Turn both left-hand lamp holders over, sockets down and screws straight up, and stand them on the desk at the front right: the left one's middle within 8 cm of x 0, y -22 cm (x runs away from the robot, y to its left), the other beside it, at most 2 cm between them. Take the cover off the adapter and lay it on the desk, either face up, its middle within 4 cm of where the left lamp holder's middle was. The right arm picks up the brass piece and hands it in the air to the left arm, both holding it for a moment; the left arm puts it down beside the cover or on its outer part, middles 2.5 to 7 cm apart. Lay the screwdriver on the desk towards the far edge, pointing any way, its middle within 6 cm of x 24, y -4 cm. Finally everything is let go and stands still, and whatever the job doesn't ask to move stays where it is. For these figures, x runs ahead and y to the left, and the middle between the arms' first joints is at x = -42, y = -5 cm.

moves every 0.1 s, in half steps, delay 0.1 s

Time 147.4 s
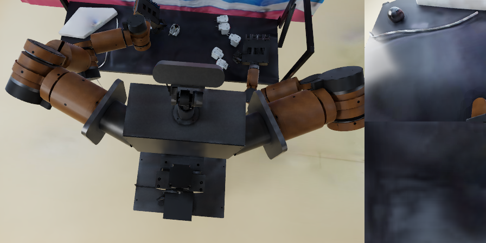C574 R586814435504598522430518431027e641761363 L448813476459591490456490589089e390755399

R502502502491518513500
R500502502491518513500
R500500500494510506500
hold
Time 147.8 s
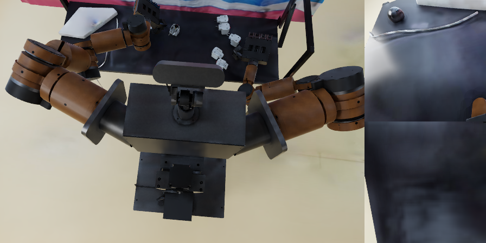C574 R587814436497599515421507440027e637762362 L448813476459591490456490589089e390755399

hold
hold
R500502500500504500500
R500504500500506500500
R500504498500506500500
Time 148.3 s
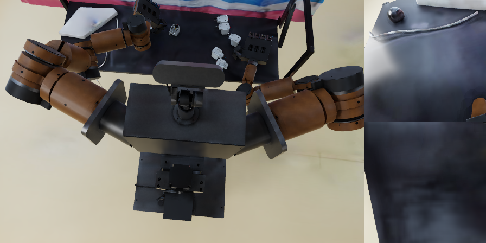C574 R587815436497599515419507441027e636763362 L448813476459591490456490589089e390755399

R502506498500506500500
R500506500500506500500
R500504500500506500500
R500504498500506502500
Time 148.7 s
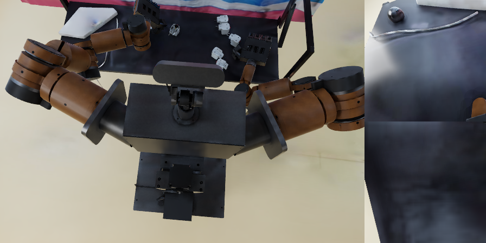C574 R587816435498599515417507444027e633763361 L448813476459591490456490589089e390755399

R500504500
R500506500
R502506500
R502504498
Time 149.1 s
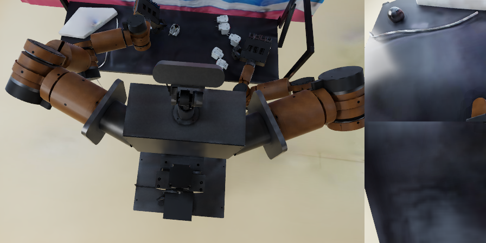C574 R587816435497599516416506446027e632764361 L448813476459591490456490589089e390755399

R500504498
hold
hold
hold
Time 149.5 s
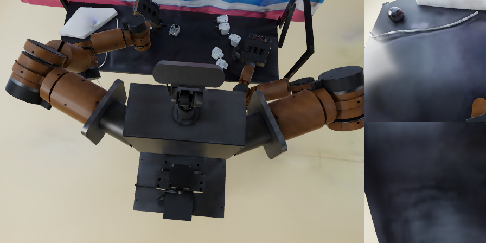C574 R587817435497599516416506446027e631764361 L448813476459591490456490589089e390755399

hold
hold
R500502500500500500482
R500502500500500500482
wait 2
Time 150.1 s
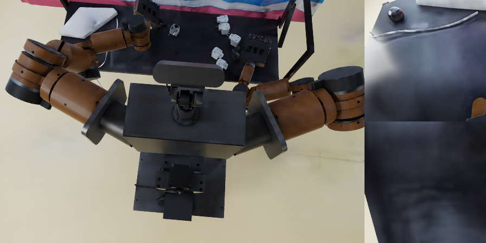C574 R587817435497599516416506446005e631764361 L448813476459591490456490589089e390755399

hold
hold
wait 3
R500496500 L502498500
R500492500 L502494498
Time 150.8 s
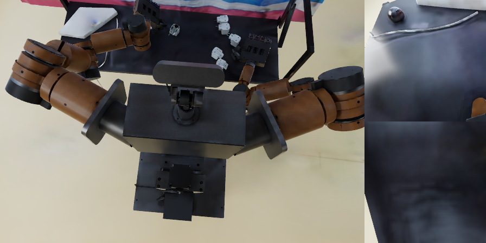C574 R587817435497599515416506446005e631764361 L448813476459591490456490589089e390755399

R500478502 L502478498
R500464502 L502464498
R500466502 L502466500
R500472500 L502472502
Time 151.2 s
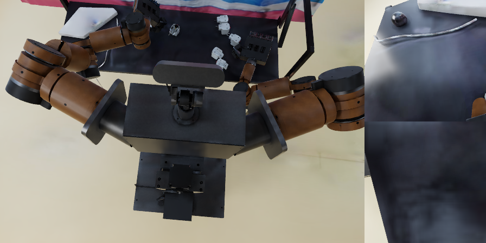C574 R587812435497599515416506446005e633763362 L448808475459591490456490589089e389754400

R500486500 L500486502
hold
hold
hold
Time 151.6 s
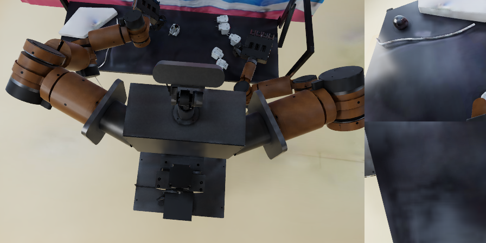C574 R587809435497599515416506446005e633762363 L448805476459591490456490589089e389754401

R494494502498500504500 L504500498502500498500
R488490503497502510500 L506500498502502498500
R484486505497504514500 L508500495502504500493
R480484506497502516500 L510500495504504498493
R478482504495502518500 L510500495504506498500
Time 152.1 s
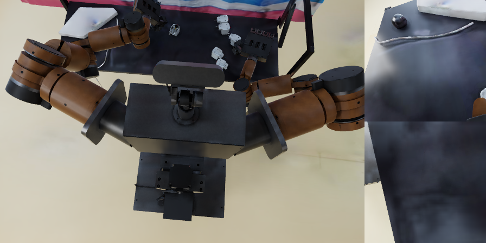C574 R584807436489598514415498448005e633762364 L450805475460591492457489590082e388754400

R486486503497504512500 L506500498
R484488505497504514500 L506500498504504498500
R478486506495502518500 L510500495506506496500
R478484506495502518500 L510502495506506498500
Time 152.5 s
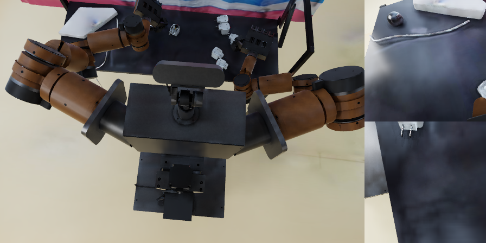C574 R580804437477597511415486450005e633761365 L452805474462592497460487591082e387755399

R486490503497502512500 L508502497
R484496503497504514500 L510502495504504498494
R478496506496504520500 L515500493506508496494
R478496506496504520500 L517500493508510495500
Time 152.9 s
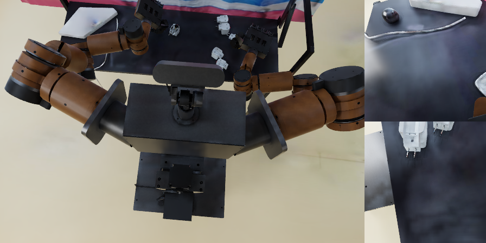C574 R576802438465593509416473452005e632761365 L454805473464593502464484592076e386757398

R478500506496504520500 L517500493508510495500
R476500504494504521500 L515502491506508498494
R478500504494504521500 L517502493508508497494
R478500506496504520500 L519502492508510495500
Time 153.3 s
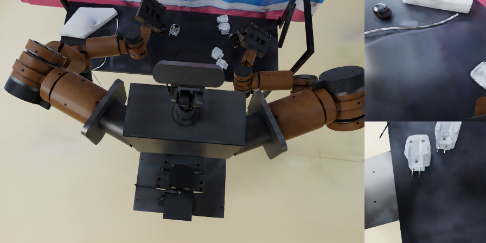C574 R571802439451587506420458456005e631762364 L459805472467594510470480593070e383758397

R478500506496504520500 L517502491508510495500
R478500504496504520500 L515500493508508495494
R478500504496504520500 L515500493508508495494
R478498506494504523500 L517500493508510497500e492518477
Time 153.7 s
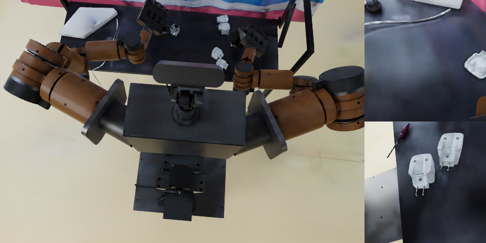C574 R566802440437578506427444460005e631762364 L463805470472594518476475594064e382760394

R476496506494504523500 L517502491508510497500e494520474
R472486506494504525500 L525492486508510493493
R468478506492506529500 L535480485508510495493
R474482506496504522500 L529480490506508496500
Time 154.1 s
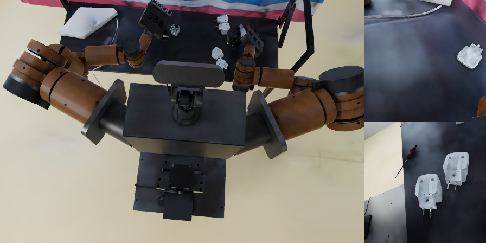C574 R560799442424564504438429466005e631763363 L468803468477594526482470594057e380763391

R484488503497502514500 L521482490506506496500e503512484
R488490503497502510500 L517484493506504498500e504514480
R486488503497502510500 L519486490502504498500
R486488503497502512500 L519484492504506498500
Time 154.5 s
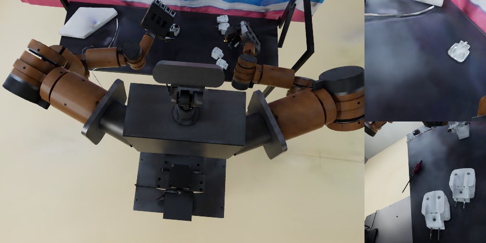C574 R556797443417555504446421469005e630763363 L473799466481593530486467593057e381765389

R488490503499502510500 L519484492504506498500
R488490503499502510500 L517484493504504498494
R486490503497502512500 L519482492504504498494e507510483
R488490503497502510500 L519484492504504498500e507512481
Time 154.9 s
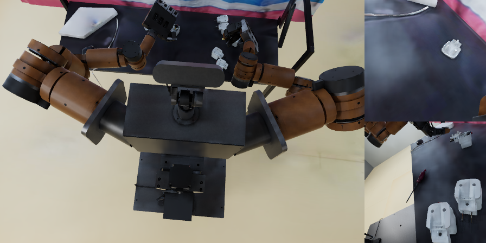C574 R553794443412548505453416472005e629763363 L477796464484593534489464593051e382765388

R488488503497502510500 L519486492504504496500
R486488503497502512500 L519484490504506498500
R486490503497502512500 L519484490504506498500
R486490503497502510500 L519482492504504498500
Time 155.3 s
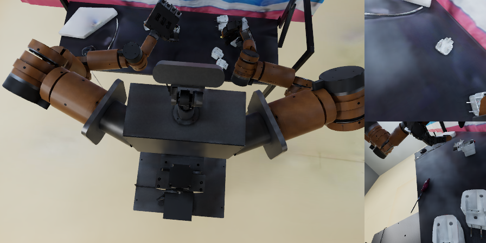C574 R551792444408540505460412474005e628763363 L482792462487592537492462592050e383766386

R486488503499502510500 L519482492504504498500e509506487
R488488503499502512500 L519482492504504498500e507508485
R488490503497502512500e503494510 L517484493504504498500
R488490503497502510500e501494512 L519484492504506498500
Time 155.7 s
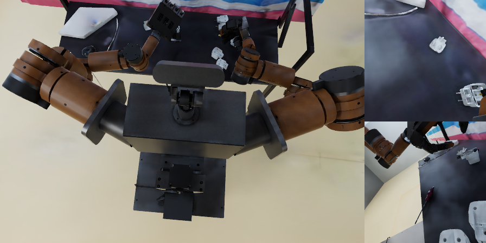C574 R548789445405531506468408477005e628763363 L486788460490591541494459591051e385767385

R488488503497502510500 L519484492504506498500
R486490503497502510500 L519482492506504498494
R486490503499502510500 L519482492504504498494
R486490503497502512500 L521484492504506498500
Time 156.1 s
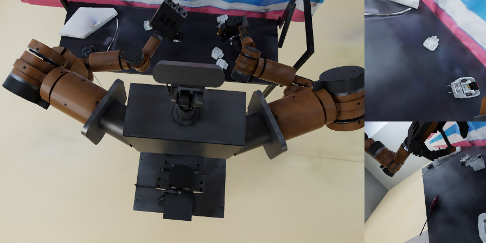C574 R545787445403524507475405479005e627763364 L490784459494590544497456590044e386767385

R488490503497502512500 L521482492504506498500e509506487
R488488503499504510500 L519482492504504498500e509506485
R486490503497502510500e503494510 L517484493504504496500
R486490503497502510500e507492511 L519484492504504498500
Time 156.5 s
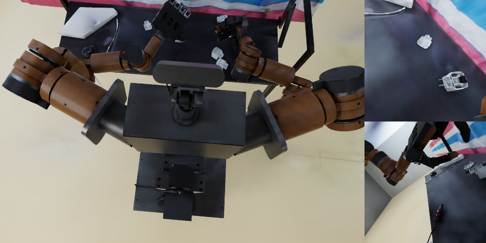C574 R542785446401515509484403482005e626763364 L495781457497588547499453588044e388767384

R490488503499502510500 L519484492504504498500
R488490503497502512500 L519482492504506498500
R488490503497502510500 L519482492504506498500
R486490503499502510500 L519482492506504498500
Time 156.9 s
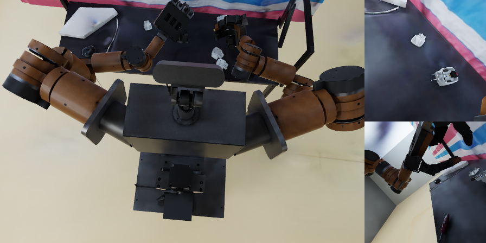C574 R539782447401506510492402484005e627762365 L499777455501587549502451587044e389767384

R486490503497502512500 L519484492506504498500
R488490501497502510500e503494508 L519484492504506498489
R488488503497502510500e505494510 L519482492504504498489
R486490503499500510500 L519482492504504498500e511504489
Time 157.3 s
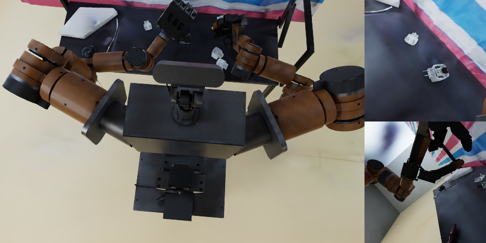C574 R536780447401498512500401486005e626762365 L503773454504585552504447585033e391766384

R486490503499502512500 L519484490504506498500e509504489
R488490503497502510500 L519484492504504498500
R488490503497502510500 L519484492504504498500
R486488503497502512500 L519482492504506498500
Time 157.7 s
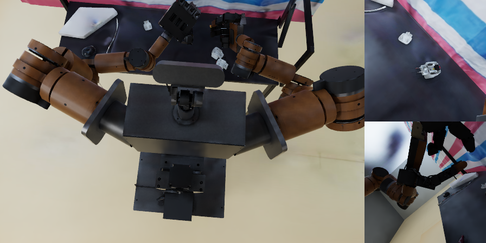C574 R533777448401490513509401488005e626762365 L508770452508583555506445583033e393766383

R486490503497502510500e505494510 L519482492504504498500
R488490503497502510500e507492511 L519482492504504498500
R488490503499502510500 L519484492504506498500
R488490503499502510500 L519484492504504498500
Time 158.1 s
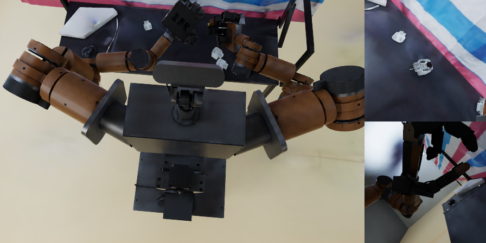C574 R530775449403481515517402490005e626761366 L512766450512582557508442581033e395766384

R488492503497502510500 L517484493504504498500
R492494503498502506500 L512488495
R494494500498500506500e507494510 L510490497504502500500
R492494501499500508500e509494509 L514490495504504498500e507502491
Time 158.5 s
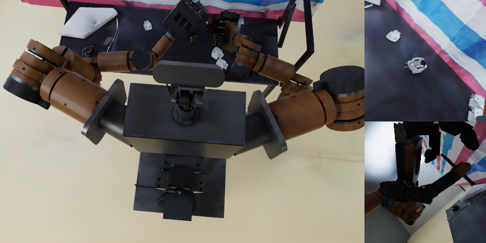C574 R528773449405475517524403491005e625761366 L515763449514580558510440580033e396765385

R492494503498502506500 L514490495e507504491
R492494503498502506500 L510490495502502498500
R492494503498500506500 L512490495
R494496500498500504500 L510492497502502500500
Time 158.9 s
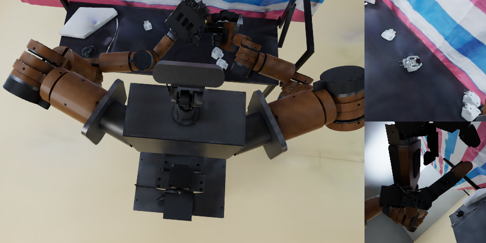C574 R527772450406470518529405492005e625761367 L518761448517579559511439578033e398765384

R496494500500502504500 L508492497
R496496500498502504500e507494510 L508494497502502500500
R496498500498500504500e509492511 L508494497
R496496502 L506494498502502498500
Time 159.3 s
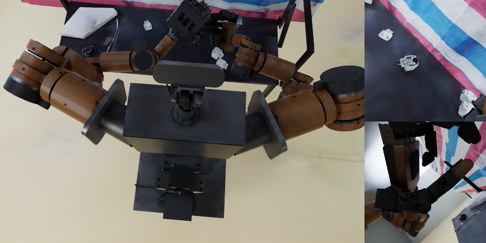C574 R526771450408467520532406493005e625760368 L520759447518578560512438577033e399764385

R496498502500500502500 L506494498
R496496500498502504500 L504496498
L504498498
R498500500 L504498500502502500500
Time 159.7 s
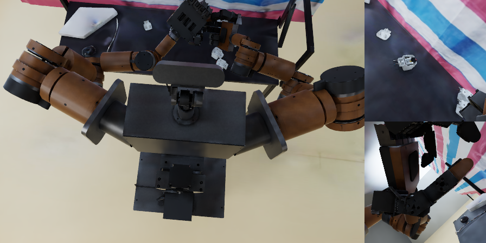C574 R525770450408465520534406493005e626760368 L521758447519577561512437577033e399764385

R498498500500500502500e509494509 L504496500
R498498500e509494509 L502496500e503504492
R498498502 L504496498e503504492
R496498502498500504500 L504498498
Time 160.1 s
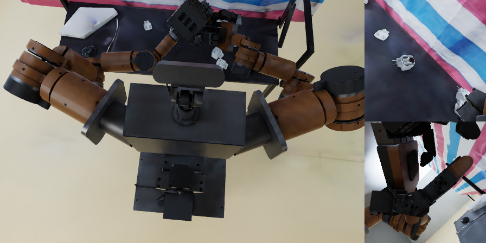C574 R524770450409465520535406493005e626759369 L522757446520577561512436576033e400764384

R496498500 L504498500
L504496500502502500500
R498498500 L504496498
R496496500500502504500
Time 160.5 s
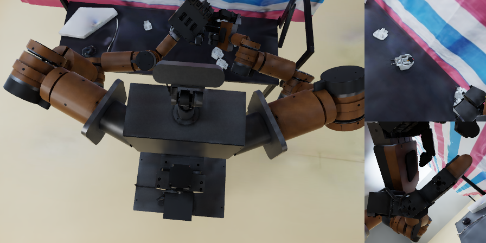C574 R524770450409463520536407493005e626759369 L523757446521576561513436576033e400764384

R496496500 L502498500
Re509492511 L504496498502502498500
R496498500498500504500e509492511 L504496498
hold
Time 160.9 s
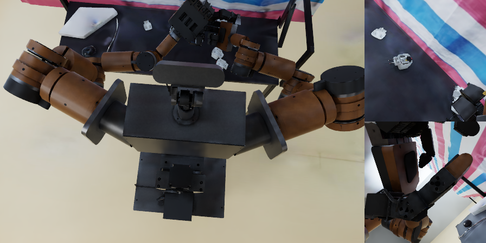C574 R523769450410462521538408493005e626759369 L523756446522576562513435575033e400764385

hold
hold
hold
hold
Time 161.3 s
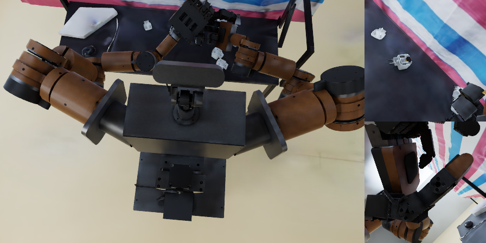C574 R523769450410461521539408494005e626759370 L523756446522576562513435575033e401764385

hold
hold
L502504504
L502508506498498500500
L502506506
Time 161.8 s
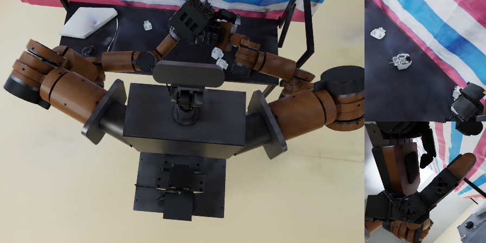C574 R523769450410461521539408494005e627759370 L524757446522576562513435575033e401764385

L502506506498500498500
L502506506
L502504506
L500504504498500500500
